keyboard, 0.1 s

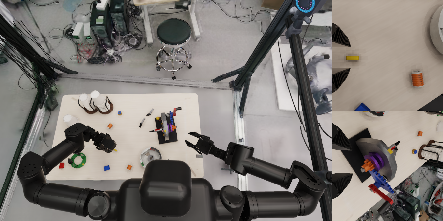R 125 1100 279, -62 60 51, 45 -27 85, 37. L -353 1243 253, 23 97 -13, -50 0 -87, 33. Camera 1288, -1 93 38, 100 1 0

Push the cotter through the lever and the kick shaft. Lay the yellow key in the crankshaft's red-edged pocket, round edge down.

R> a3 f3 s6 k4 e2 L> x1
